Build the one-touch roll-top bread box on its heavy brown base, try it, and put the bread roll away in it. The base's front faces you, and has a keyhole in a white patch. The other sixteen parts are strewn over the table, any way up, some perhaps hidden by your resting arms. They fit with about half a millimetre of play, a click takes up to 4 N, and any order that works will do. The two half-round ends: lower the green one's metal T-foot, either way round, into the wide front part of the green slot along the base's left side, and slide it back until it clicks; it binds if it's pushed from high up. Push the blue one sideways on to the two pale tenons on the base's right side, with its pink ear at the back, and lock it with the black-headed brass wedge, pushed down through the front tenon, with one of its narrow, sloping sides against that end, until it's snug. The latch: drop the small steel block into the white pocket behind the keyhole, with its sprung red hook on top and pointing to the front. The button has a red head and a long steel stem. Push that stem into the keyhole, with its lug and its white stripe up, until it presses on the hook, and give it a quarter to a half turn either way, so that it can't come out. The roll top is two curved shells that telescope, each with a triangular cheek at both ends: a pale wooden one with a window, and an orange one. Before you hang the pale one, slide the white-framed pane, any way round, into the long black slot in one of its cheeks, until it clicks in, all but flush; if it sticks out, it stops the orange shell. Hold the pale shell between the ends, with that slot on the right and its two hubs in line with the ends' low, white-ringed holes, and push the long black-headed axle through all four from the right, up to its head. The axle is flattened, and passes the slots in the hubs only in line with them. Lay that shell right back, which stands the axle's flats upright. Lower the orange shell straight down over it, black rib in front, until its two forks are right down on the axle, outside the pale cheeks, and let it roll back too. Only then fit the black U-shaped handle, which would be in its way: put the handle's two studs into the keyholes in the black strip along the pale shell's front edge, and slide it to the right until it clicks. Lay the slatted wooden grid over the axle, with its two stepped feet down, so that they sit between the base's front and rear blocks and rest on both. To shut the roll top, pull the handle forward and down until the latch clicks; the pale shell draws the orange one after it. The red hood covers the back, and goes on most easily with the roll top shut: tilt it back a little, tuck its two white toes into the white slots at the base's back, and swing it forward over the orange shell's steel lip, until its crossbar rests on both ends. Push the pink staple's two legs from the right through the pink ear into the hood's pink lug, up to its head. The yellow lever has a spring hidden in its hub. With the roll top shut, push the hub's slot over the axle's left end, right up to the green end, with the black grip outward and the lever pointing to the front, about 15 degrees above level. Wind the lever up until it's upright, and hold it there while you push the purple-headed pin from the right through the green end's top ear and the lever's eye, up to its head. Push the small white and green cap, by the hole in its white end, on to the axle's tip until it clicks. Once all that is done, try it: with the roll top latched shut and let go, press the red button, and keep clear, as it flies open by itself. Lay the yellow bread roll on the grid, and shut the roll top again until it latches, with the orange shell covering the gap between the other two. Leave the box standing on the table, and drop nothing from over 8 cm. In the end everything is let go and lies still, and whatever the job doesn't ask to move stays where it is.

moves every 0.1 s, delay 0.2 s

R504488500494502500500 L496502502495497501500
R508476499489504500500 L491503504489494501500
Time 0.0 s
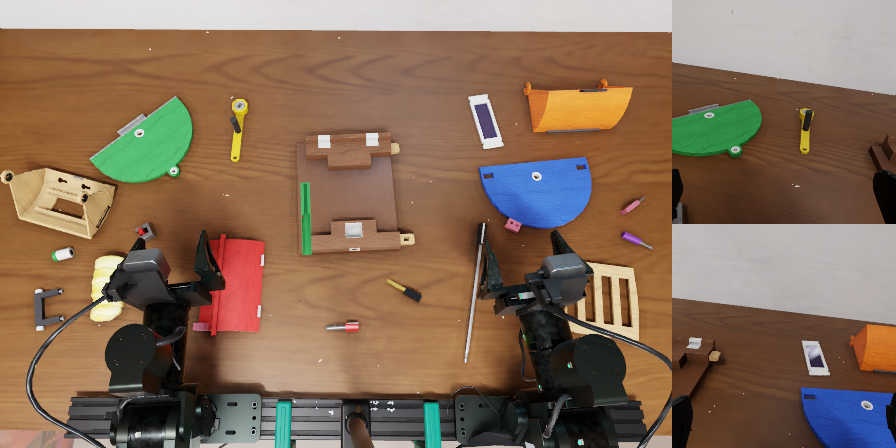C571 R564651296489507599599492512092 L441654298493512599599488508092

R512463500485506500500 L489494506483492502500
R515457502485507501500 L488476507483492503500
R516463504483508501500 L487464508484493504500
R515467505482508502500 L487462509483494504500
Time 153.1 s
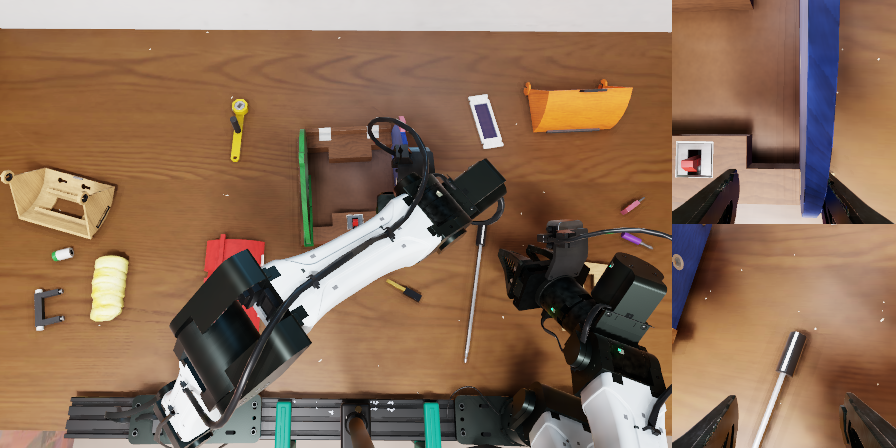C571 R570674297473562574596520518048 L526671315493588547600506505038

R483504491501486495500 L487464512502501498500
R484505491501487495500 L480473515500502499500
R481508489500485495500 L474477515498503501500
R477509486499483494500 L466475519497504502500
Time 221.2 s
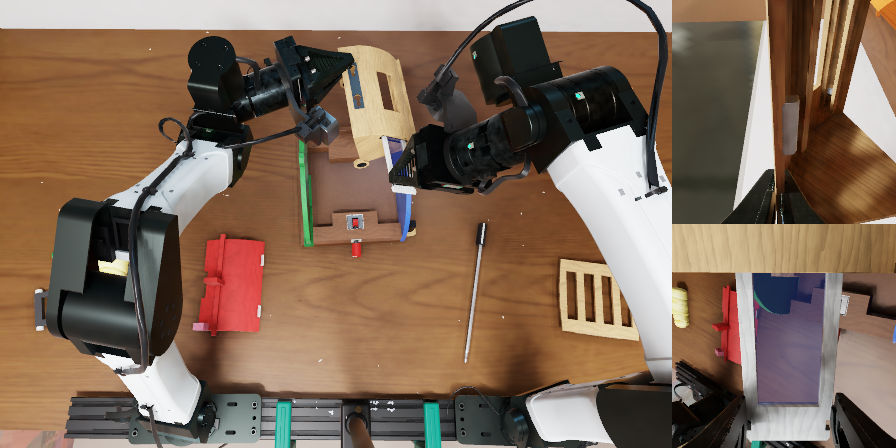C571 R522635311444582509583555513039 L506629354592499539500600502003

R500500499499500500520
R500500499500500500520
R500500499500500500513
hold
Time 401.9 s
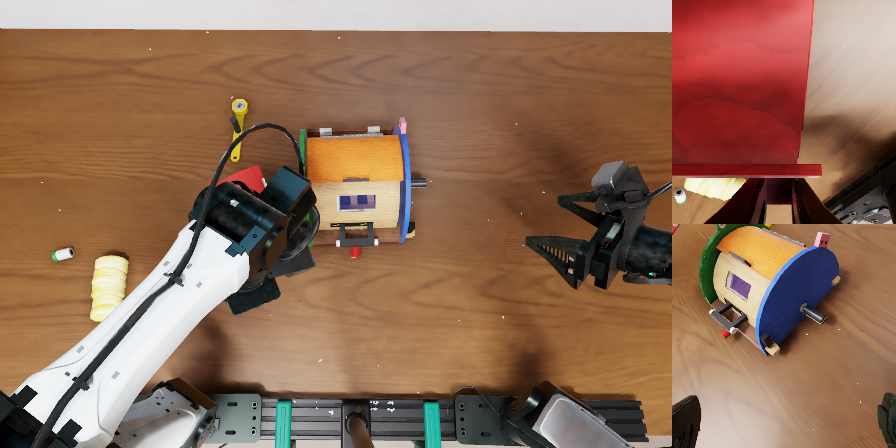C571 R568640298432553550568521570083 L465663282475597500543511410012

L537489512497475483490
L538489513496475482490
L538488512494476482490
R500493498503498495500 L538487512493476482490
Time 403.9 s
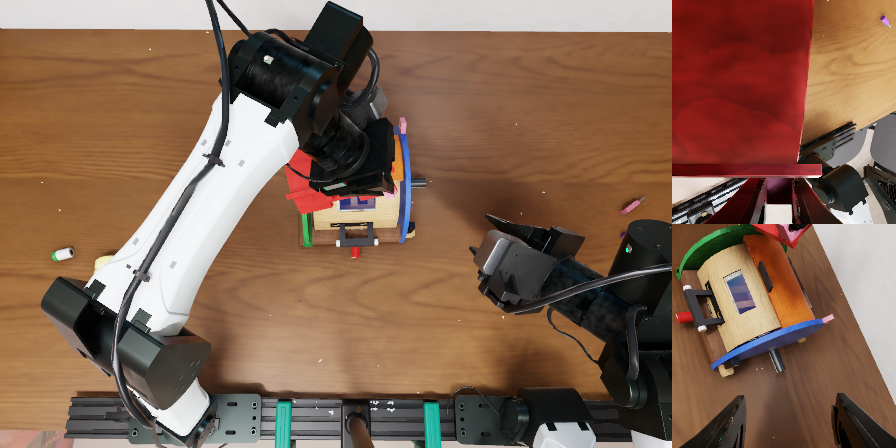C571 R544633292445549568536441572040 L518632306559580490581441500012

R482500508515504507500 L531478509476489481490
R481500508514504510500 L528481506476491480490
R480501508513504512500 L526484503476493480490
R481504507510504513500 L517491499480496485490
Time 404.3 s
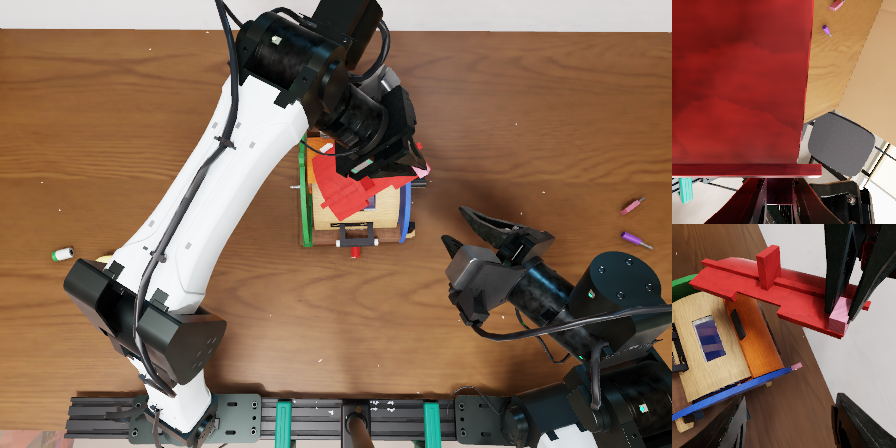C571 R534630295439527575537427557040 L527624310573567487568430521012

R484506507508504513500 L509501497483498491490
R491511508503505509500 L504506497487500495490
R494516509501505507500 L502505499492501497490
R495515509502504507500 L501505500494501497490
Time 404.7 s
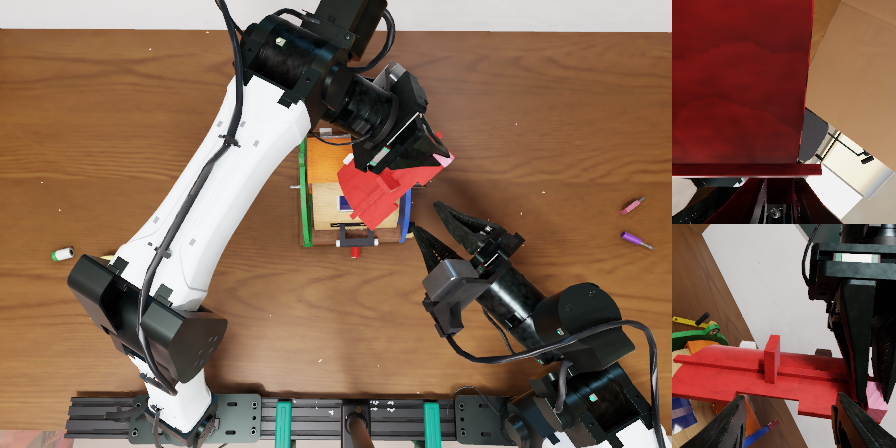C571 R526627296434503575547423544040 L532620311582555483557425534012

R495516508501504506500 L501506500495501497490
R498517506498504503500 L501507501495501498490
R499513506498504502500 L501506500496501499490
R500508507499504502500 L501504501
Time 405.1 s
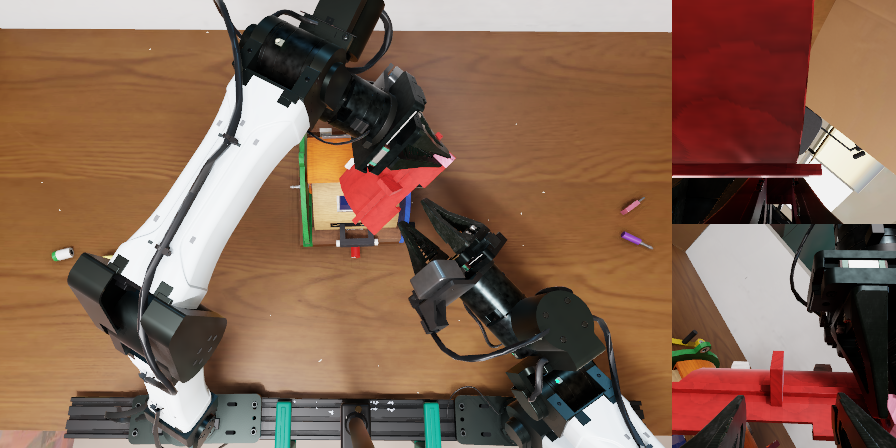C571 R523628297435493575553424539040 L532619311583553482556426536012

R498508509499503502500 L501503500
R498510509498503501500
R499509507498503501500
R501507503498503501500
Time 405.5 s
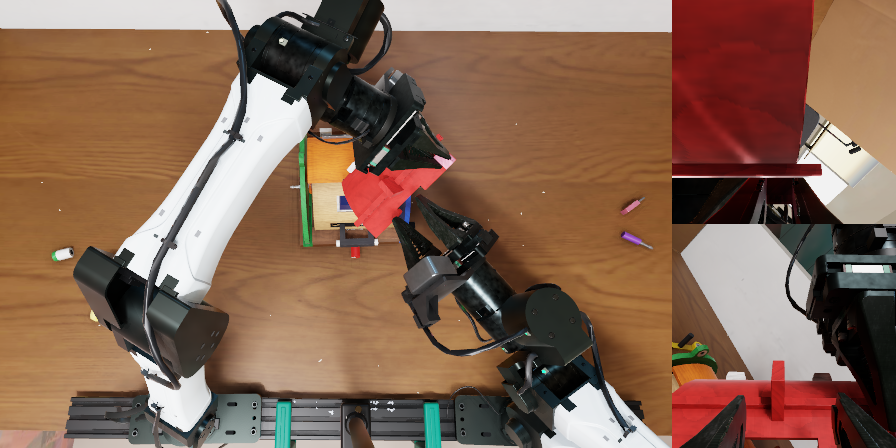C571 R521630299435491576554425537040 L533620311583551479555426538012

R502505502498503501500
R503505501498503501500
R503505502498503501500
R503505501498503501500
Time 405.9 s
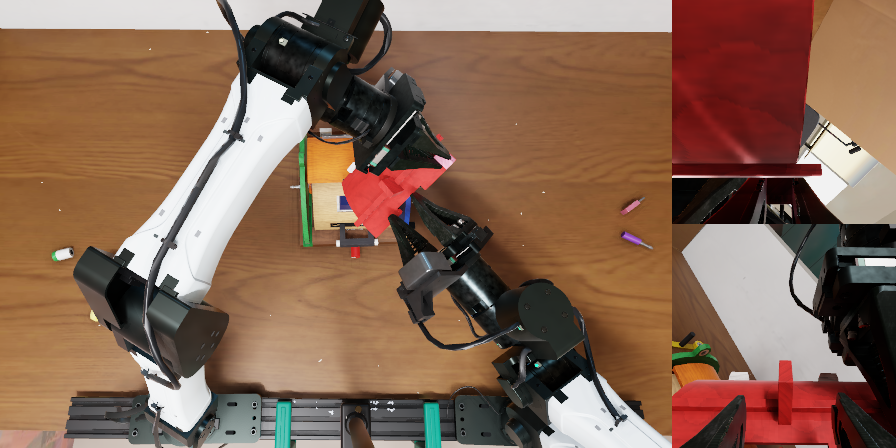C571 R520631300435491576554425538040 L533621311583551479555426538012

R503504501
R502502501
hold
hold
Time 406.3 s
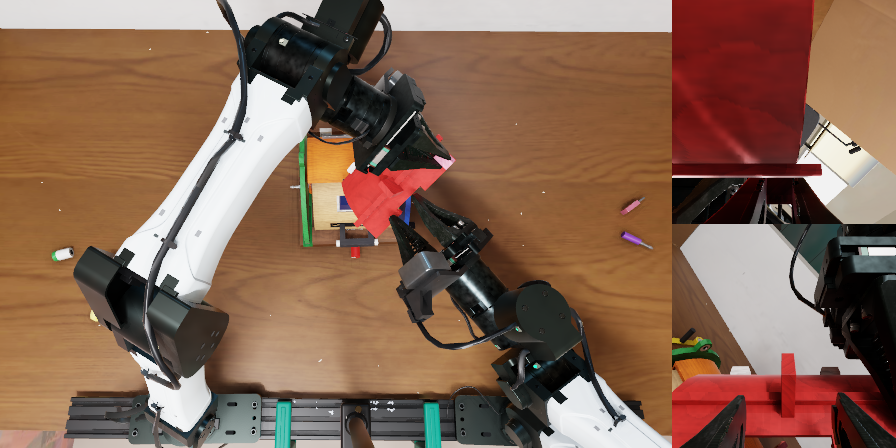C571 R521632301437492577555426538040 L533621311583551479555426539012

hold
hold
R499501502
R498502505499500499500
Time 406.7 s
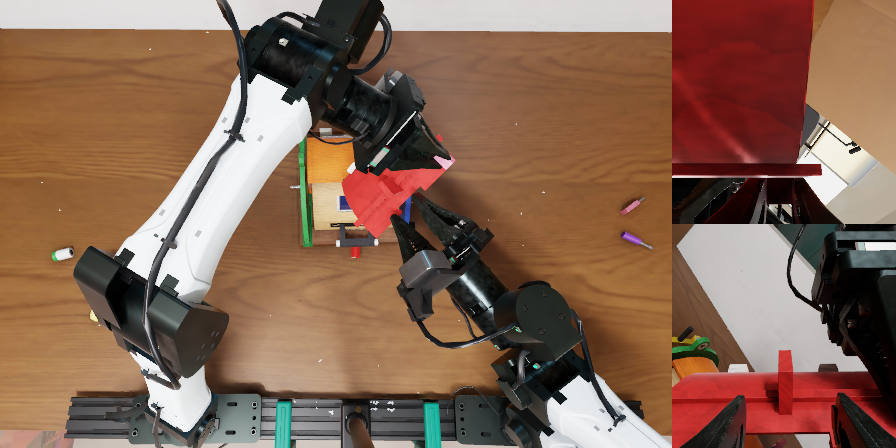C571 R521632301438492578556426537040 L533621311583551479555426539012

R498504506
R499501505
R499496503
R499494502
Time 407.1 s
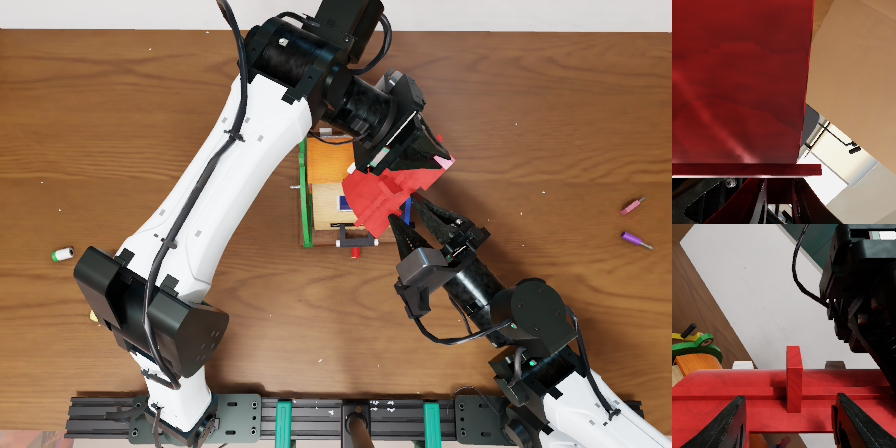C571 R520633302438494578555426538040 L533621311583551479555426539012

R500492501
R500492501
R500492501
R499492501
R500493501
R500492501
R499494501
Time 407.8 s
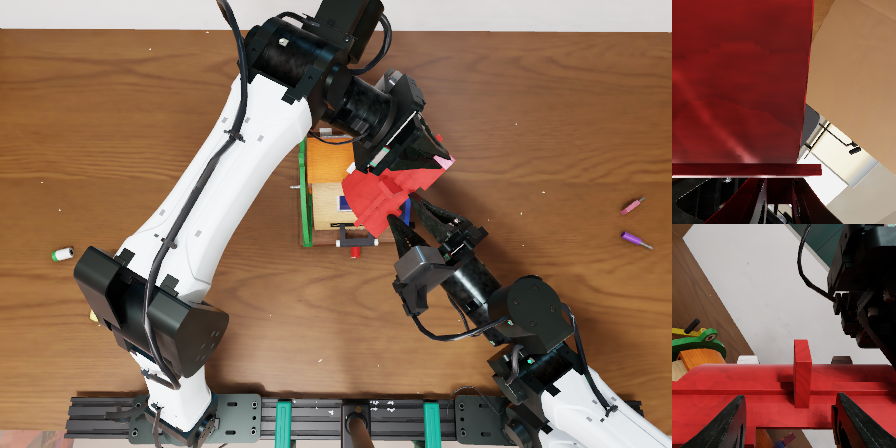C571 R520635302438496578555426539040 L533621311583552479555426539012

R499496500
hold
hold
R497500502
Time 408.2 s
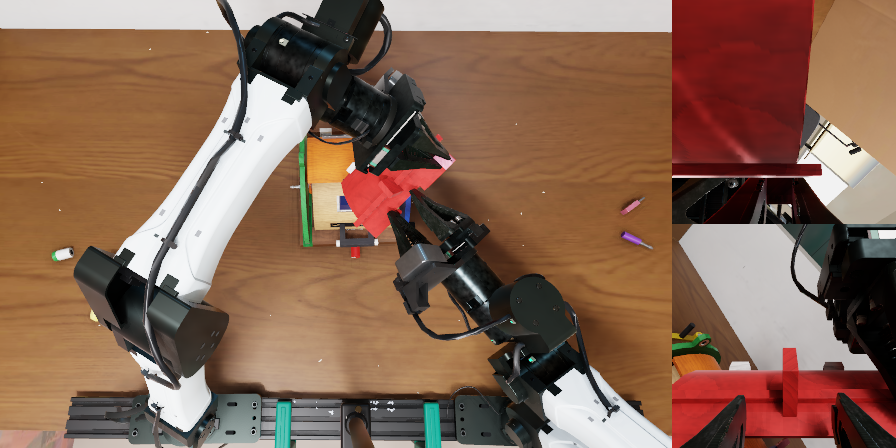C571 R520633303438494578555426539040 L533621311583552479555426539012

R494500504
R492499507
R491499508
R493501505
R494501504
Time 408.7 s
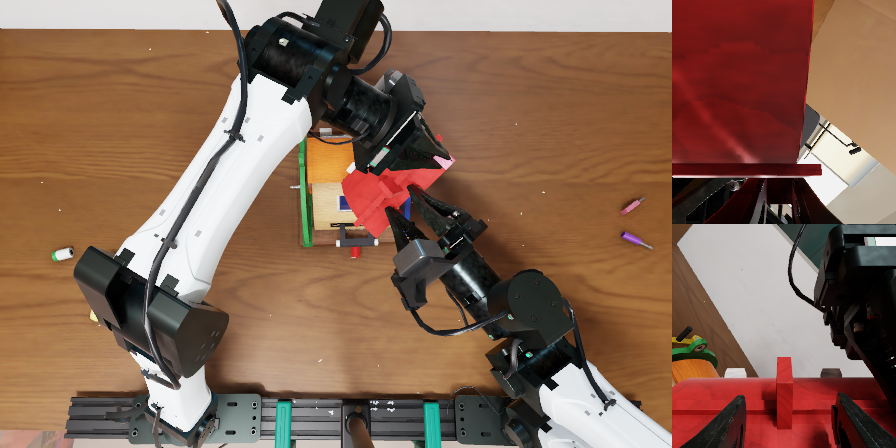C571 R519632304438494578555426538040 L533621311583552479555426539012

R494499505
R494500505
R494500505
R494500506
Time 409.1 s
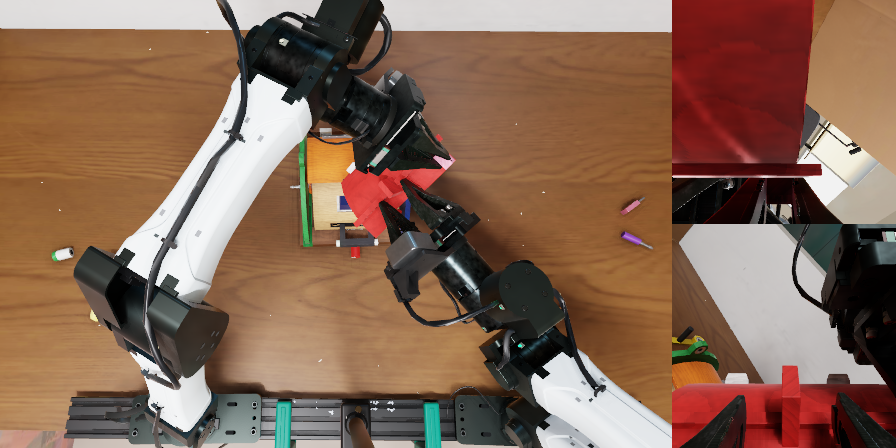C571 R518633306437494578555426539040 L533621311583552479555426539012

R494500506
R496501503
R498501501
hold
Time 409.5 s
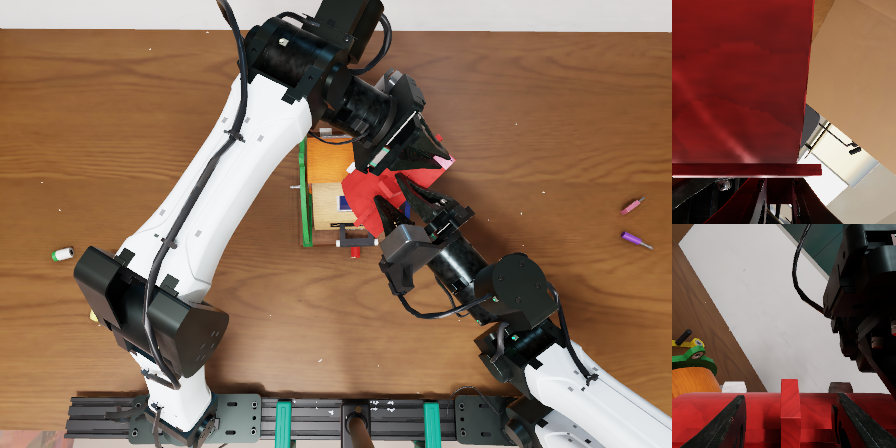C571 R516632308437494577555426539040 L533621311583552479555426538012

hold
hold
R499501501500501500460
R500501501500500500460
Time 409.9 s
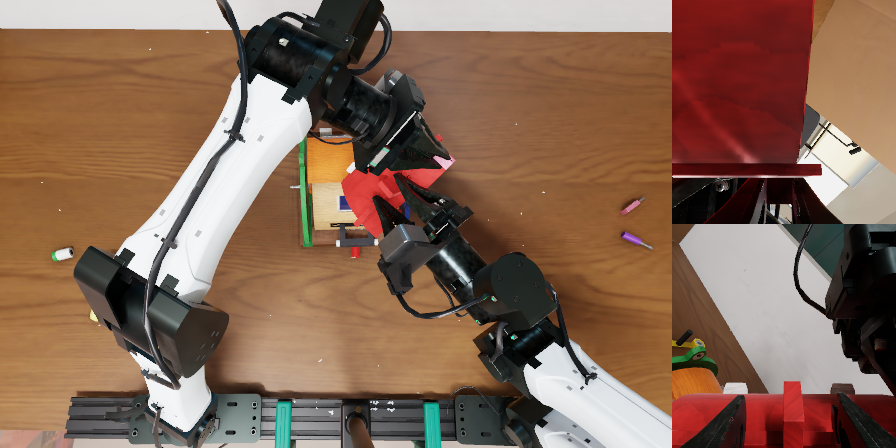C571 R516632308437494577555426539040 L533621311583552479555426538012

R500501501500500500485
R499502500500499499493
R499502500500499499493
R499501500500499499493
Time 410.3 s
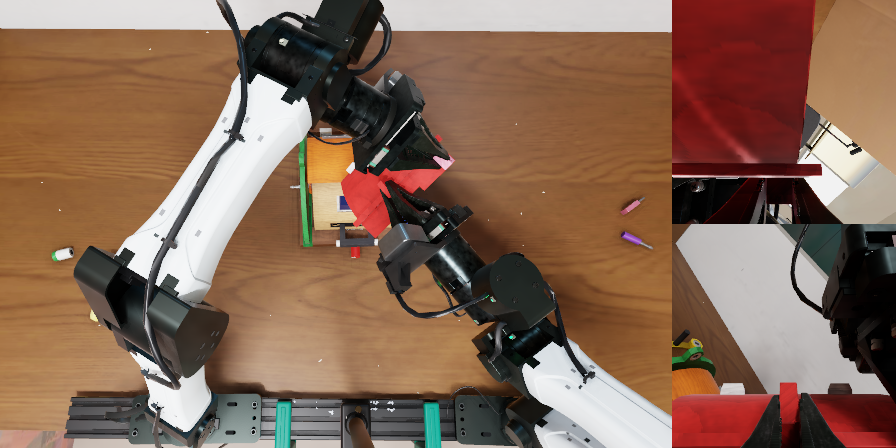C571 R516632308438494578555426539008 L533621311583552479556426538012

R499501499
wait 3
L500499500500500500525
L500499500500500500525
L500499500500500500518
hold
hold
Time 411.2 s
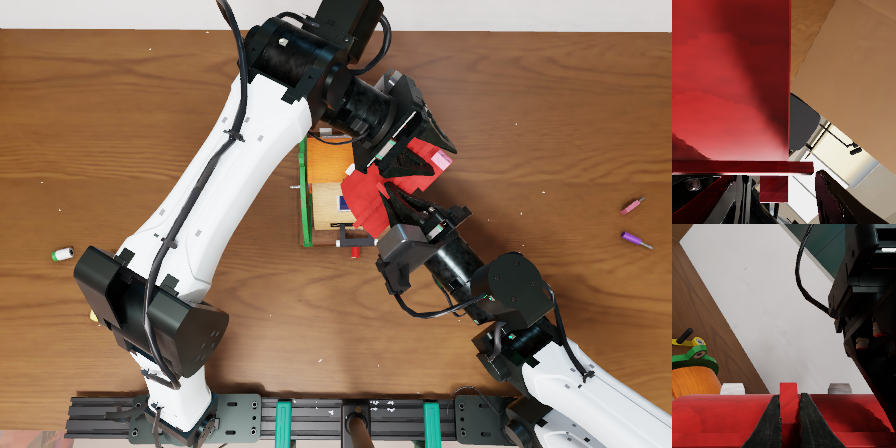C571 R515633308437495578554426539008 L533621311583552479556426538036

hold
R501498500 L497497501
L493495502
L491491504
L488487506504500498500
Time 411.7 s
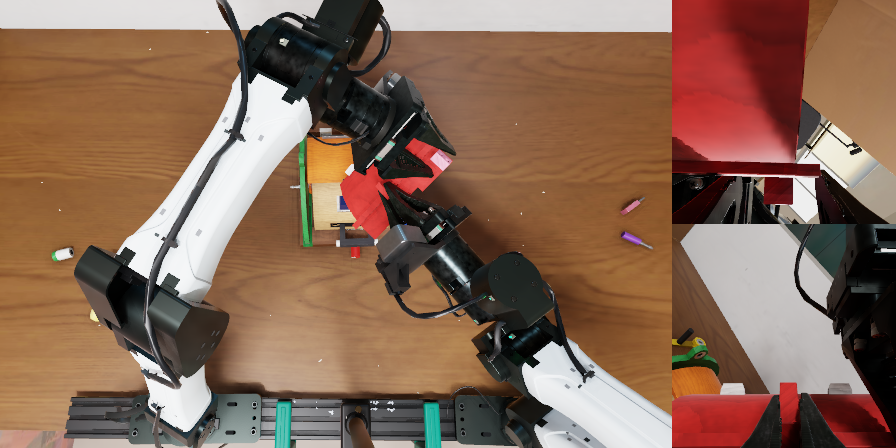C571 R515633308437495577554426539008 L532622310582552478557428540036

L482483508504500497500
L476480509504500497500
L483483509505501497500
L492488507506501497500
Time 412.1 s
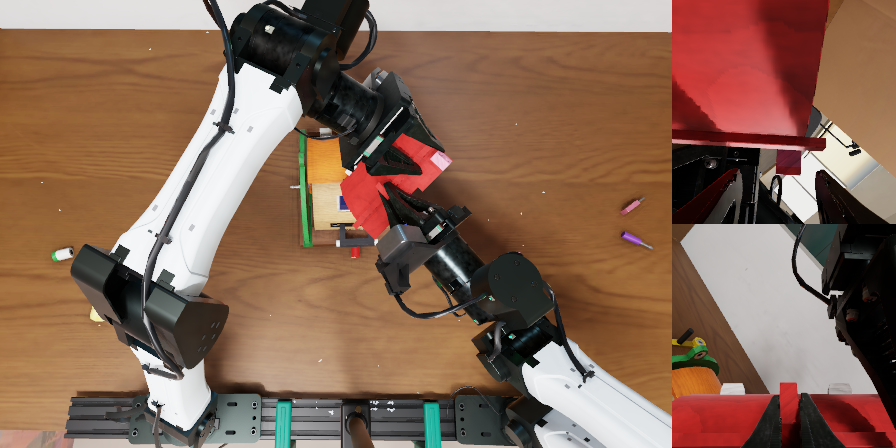C571 R515633308437495577554426539008 L528619311582553478557430542036

L499493503505502497500
L500494501503501497500
L500494501502501498500
L500495501502501498500
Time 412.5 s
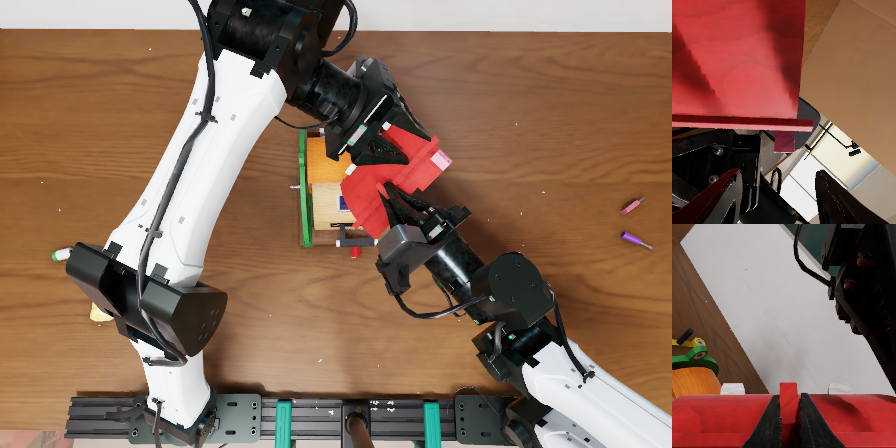C571 R515633308437495577554426539008 L524617313582553479557428540036

L500495501
L499497501
L499497501
L499498501
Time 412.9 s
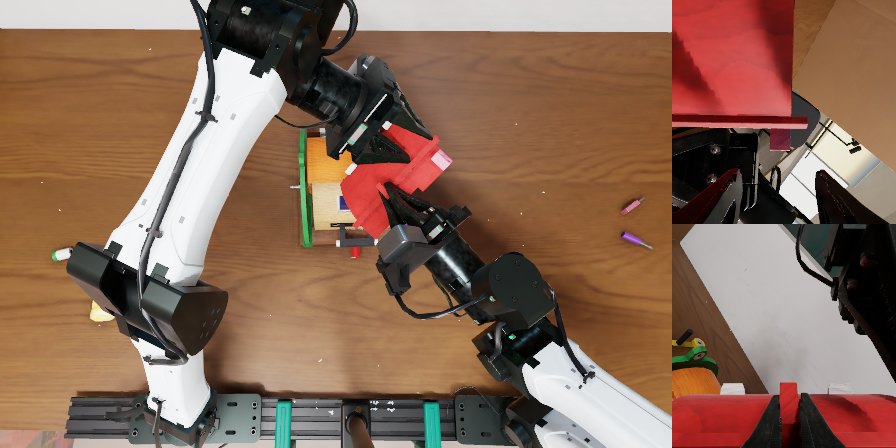C571 R515633308437495577554426539008 L525616313583552479556427539036

hold
hold
hold
hold
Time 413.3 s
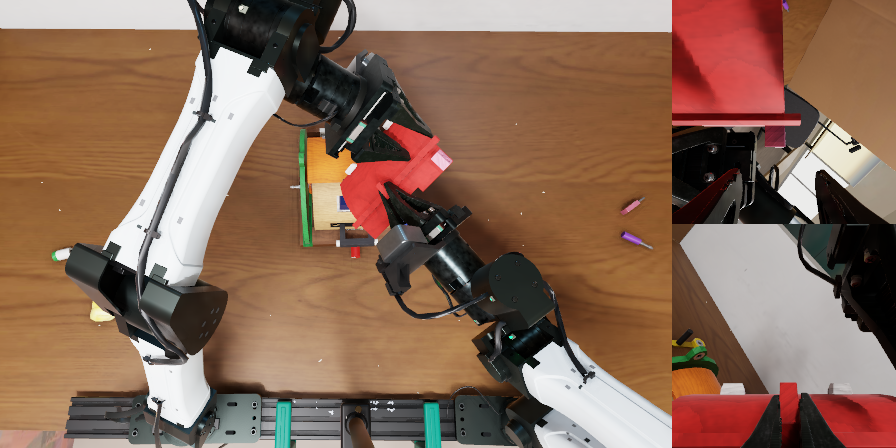C571 R515633308437495577554426539008 L525615313583552479556426538036

R501485499 L494502508504499500500
R502471497 L489503516509499500500
R503462496 L488504519510499500500
R505456494503501503493 L486509522513499502525
R507461492 L484514525515499504525
R509459489 L481518527516499505512
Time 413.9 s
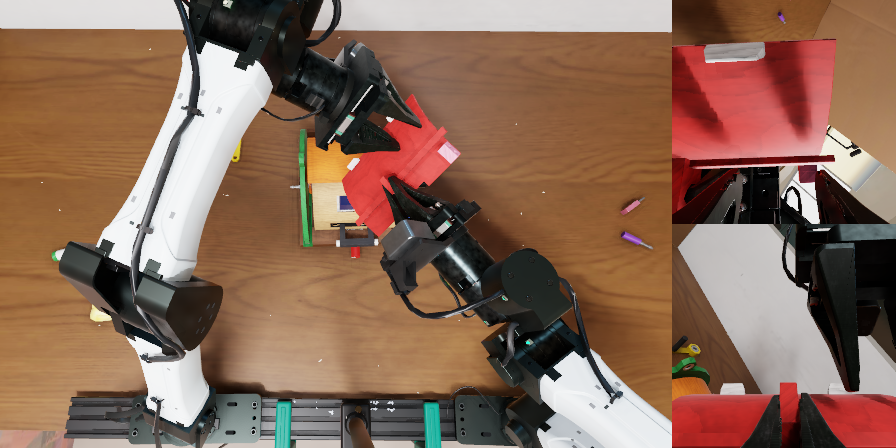C571 R516624306437495577554426540008 L521616317584552484554423534042

R507467492 L484518521511499506500
R509467490501501502493 L483524520510499507500
R511466488499501501493 L479529524511498509500
R515454483501502503494 L473534528512497511500
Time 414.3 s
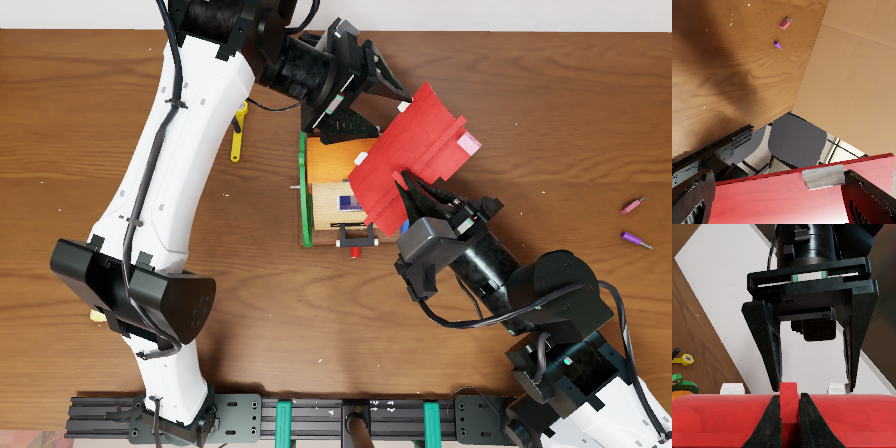C571 R518614303436496577554427541008 L517616324584553492554419523061

R512461488502502503494 L479529520509498509500
R513470490496503502494 L479529519510499510500
R514474491490504501494 L476531520511500510500
R516468489490504503494 L472532523513499511500
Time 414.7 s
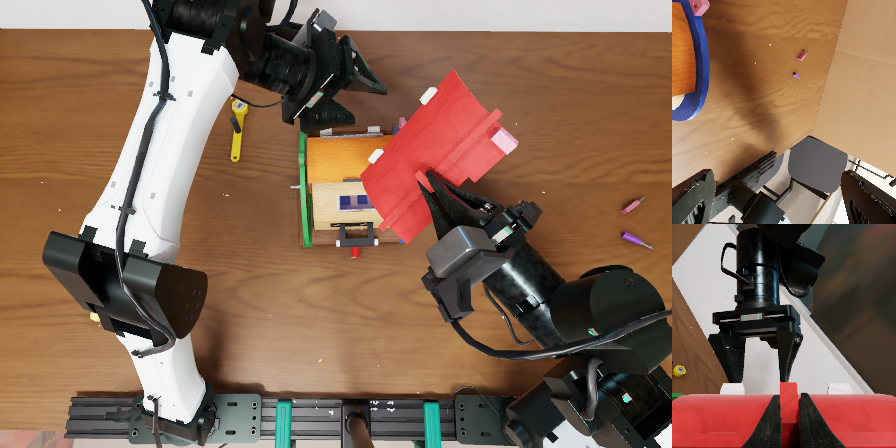C571 R521601297436493577556427540008 L511622331581558500557420516061

R514466496490505505494 L468535523513499513500
R510474504487506505494 L467535521513500514500
R506485512484507503494 L467533519513500514500
R501495520482508503494 L465533518512500514500
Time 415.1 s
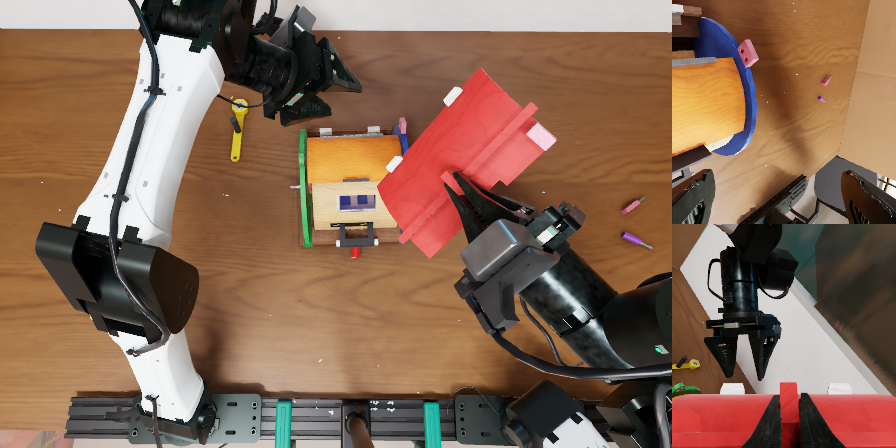C571 R526591292438502578558434548008 L502631339576564510564423505061

R499498524483508503494 L464533516511500514500
R498500526483509503494 L464531515512501514500
R497503528483509503494 L464532513511501515500
R496504531484510503493 L463532511511501516500
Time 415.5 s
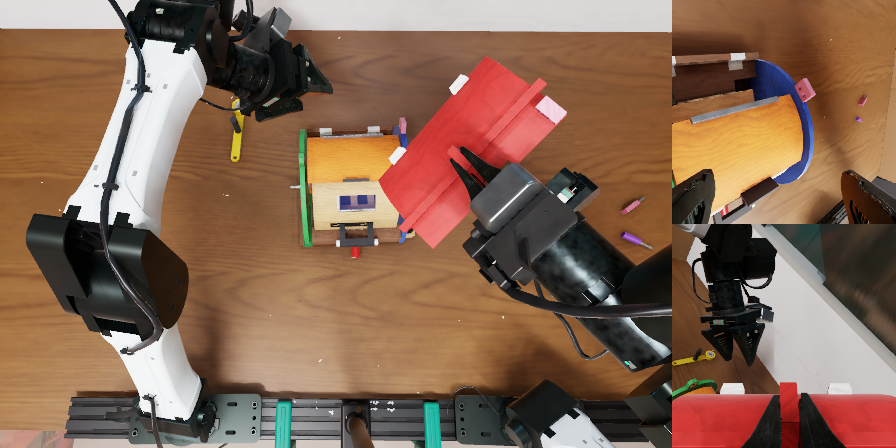C571 R526587296441515580562444556008 L492640346569570518572430496061

R496506531484510503493 L463531509510501516500
R495510533484510502493 L462531507509501516500
R494513535484510502493 L462529506509501516500
R494514535484510502493 L462529505509501516500
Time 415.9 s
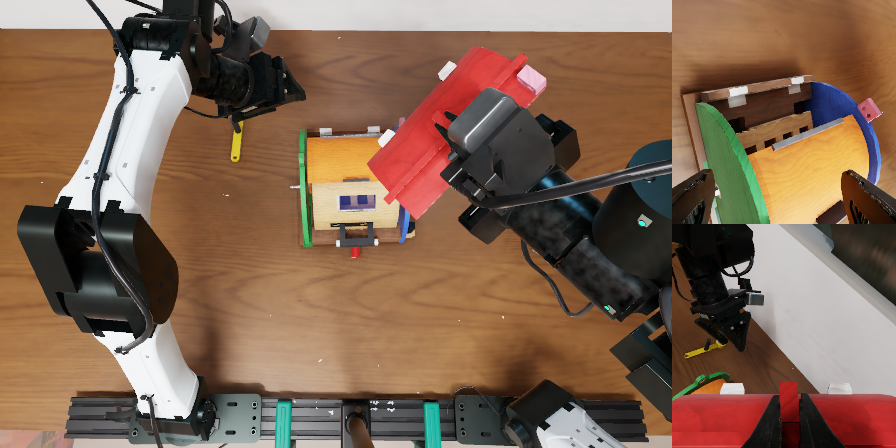C571 R523588305447528580567456560008 L481650351560575525579440489061

R494515536485511502493 L463530502508501516500
R493518538485512502493 L465532500507501516500
R493521537485512502493 L467531499506501515500
R493526538485512502493 L477519497505501511500
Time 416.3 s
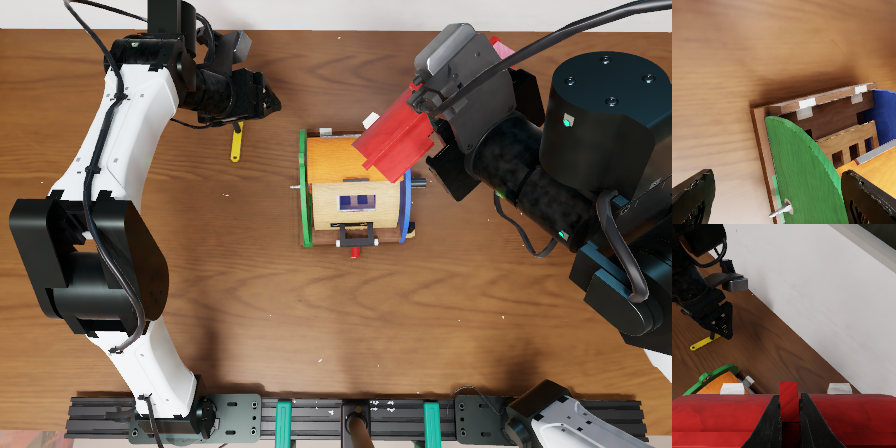C571 R519592316453541578572468561008 L470660354551580531586451484061

R494528538485512501493 L486508496503501508500
R494530539485512501493 L493501496502501506500
R498522527490510500493 L496499497502500504500
R498524526490510500493 L496498497502499504500
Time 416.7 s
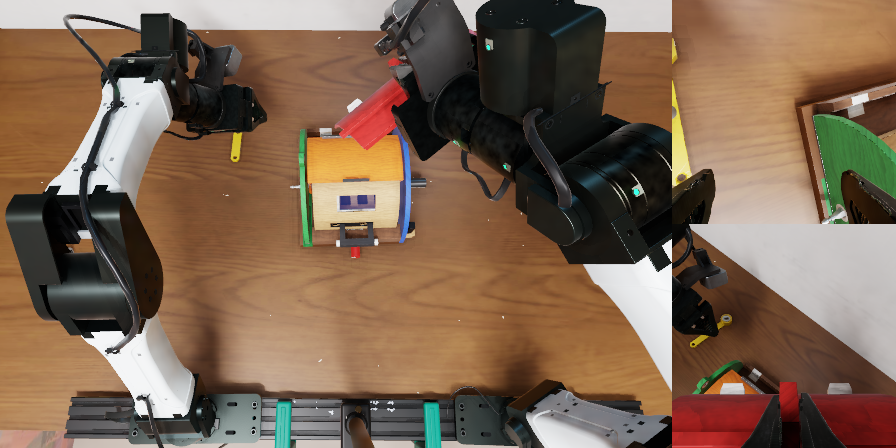C571 R516598326458551575578477558008 L464667354545583533589459481061

R498526527490510500493 L497498496501499503500
R495532534488511500493 L498496497501499503500
R498532527489509499493 L499493498
R499534526490510498493 L500494499
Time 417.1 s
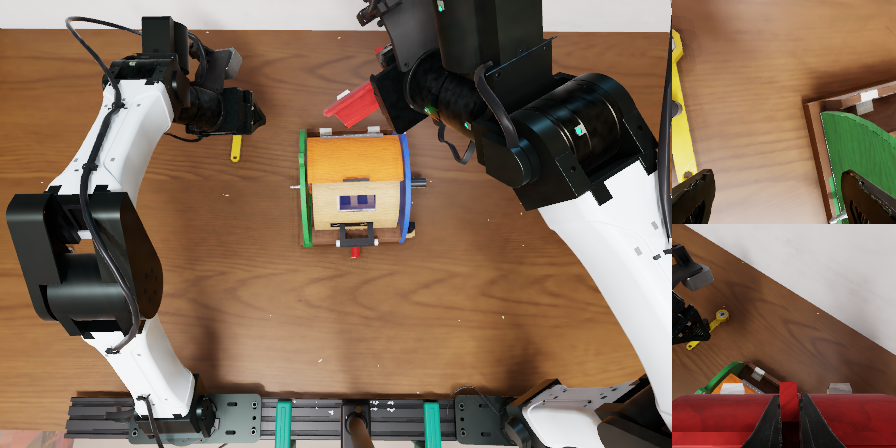C571 R513603334463558573583485554008 L463668353544584533590461481061

R499533526491510499493 L501496499
R498536530490511499493
R501534523490509498493 L502502500
R501537522490510498493
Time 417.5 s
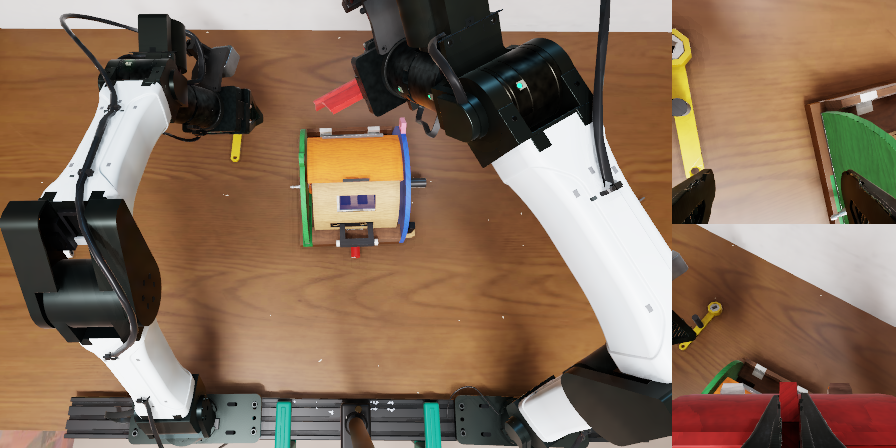C571 R511612342469565569587491548008 L462666353542584535591463481061

R501537523491510498493
R500541527491511498493
R503538521491510497493
R504541519491510497493
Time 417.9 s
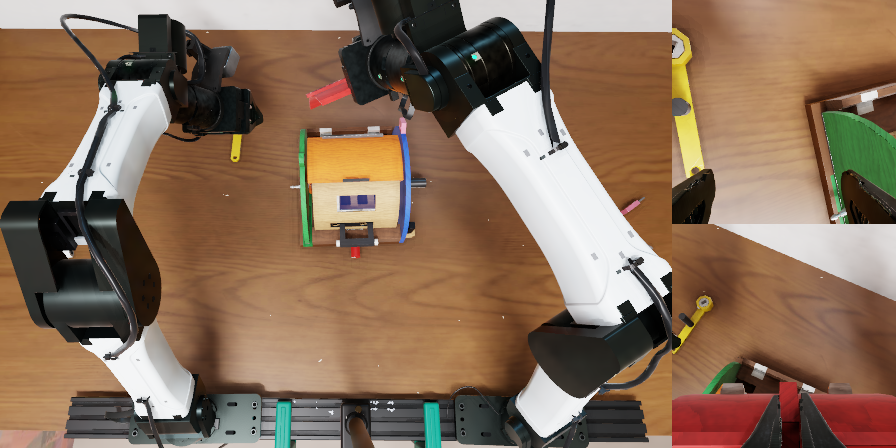C571 R509621349474571565591495542008 L462666353542584535591463481061

R504540519492510497493
R503544522491511497493
R505540517492509496493
R505543516492510497493
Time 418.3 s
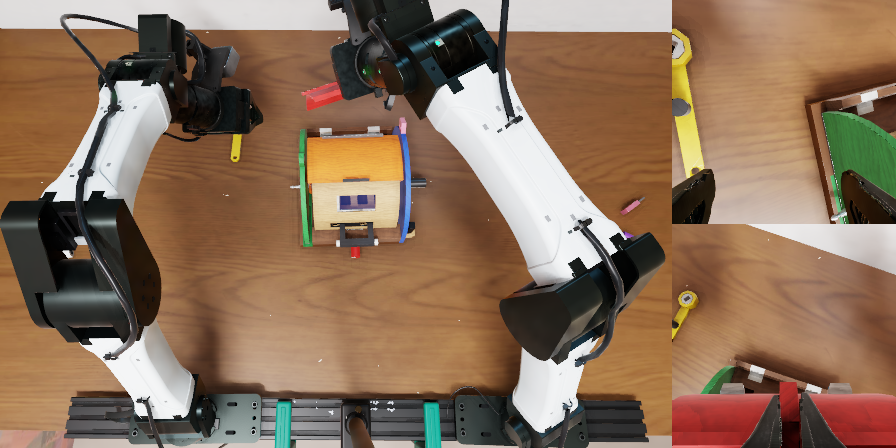C571 R507633355480577560594498534008 L462666353542584535591463481061

R506544516492510497493
R506545517492510497493
R507543514493509496493
R506539510494508496493
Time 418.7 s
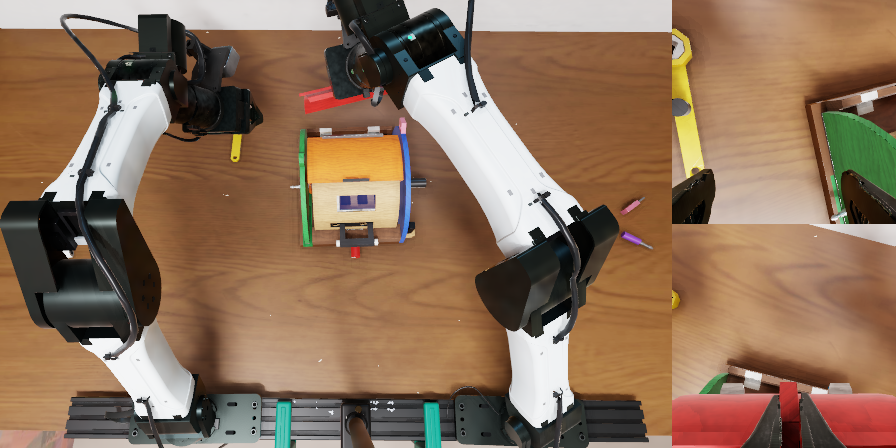C571 R506642360484581557596500527008 L462666353542584535591463481061

R504532508496507497493
R503528508497506497493
R502527507497506497493
R502526506497505497493
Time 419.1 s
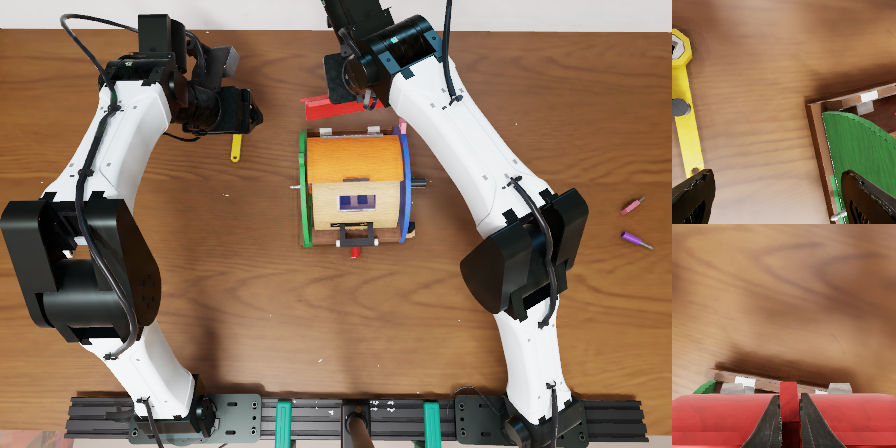C571 R507653363489584552598501519008 L462666353542584535591463481061

R502524505497504497493
R501520504498503497493
R501519502499502497493
R500519499500502497493
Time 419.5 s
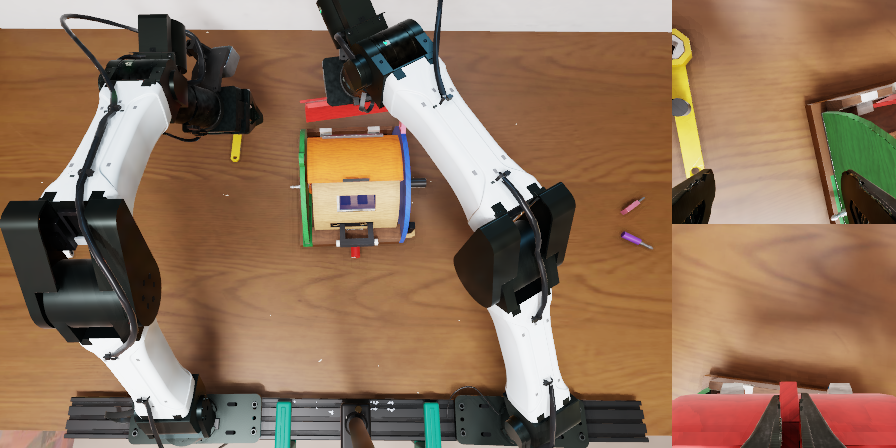C571 R507657364491585551599501516008 L462666353542584535591463481061

R502522494499501497493
R505521491498501496493
R504508491499501497493
R503496494
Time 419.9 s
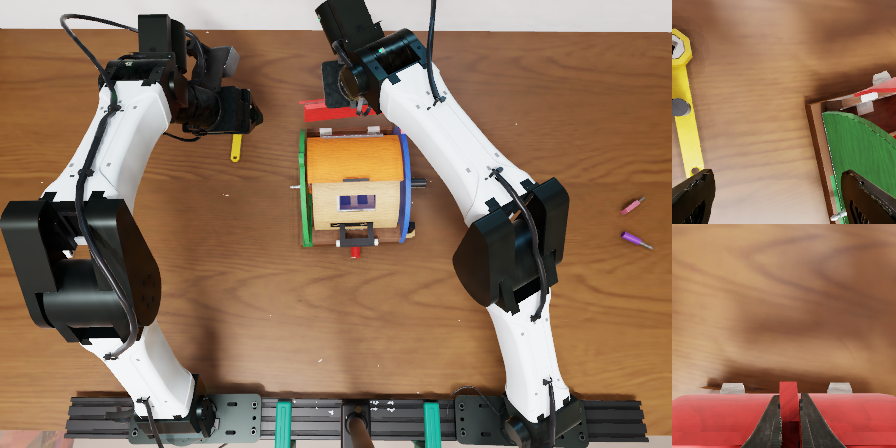C571 R506661366491585553599502514008 L462666353542584535591463481061

R502492495
R503493495
R503495495
R502496496
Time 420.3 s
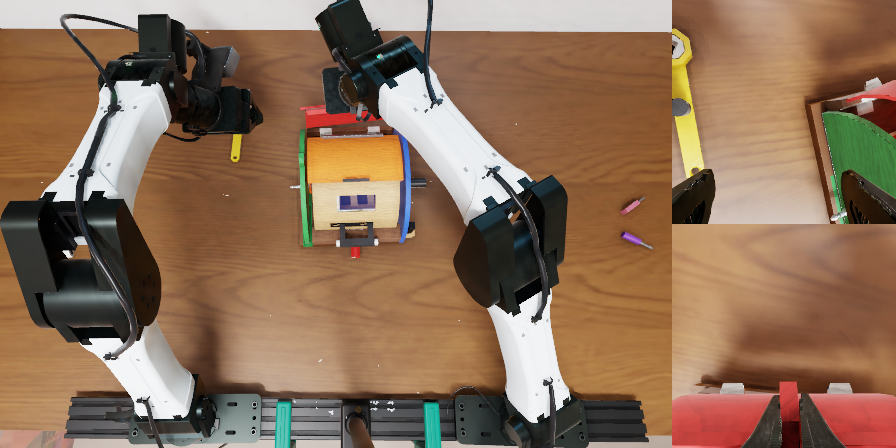C571 R506664365492585551599502513008 L462666353542584535591463481061

R502499497
R502501498
R501502499
hold
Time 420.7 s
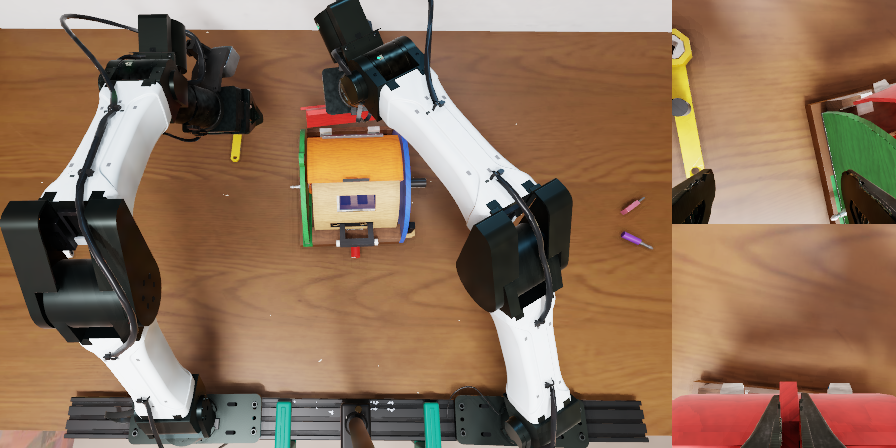C571 R507662364493585552599500513008 L462666353542584535591463481061

hold
R500501497
R500502494
R500501493
R499499493
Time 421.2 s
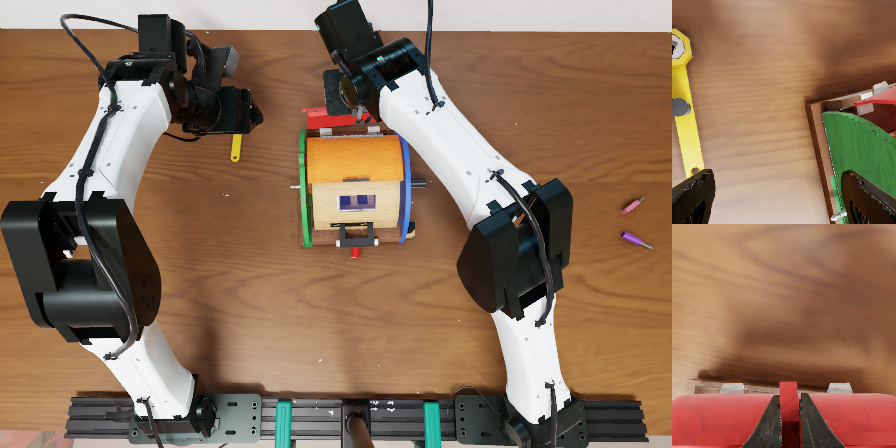C571 R507663363494585552599500513008 L462666353542584535591463481061

R500497493
R500498494
R500498497
hold
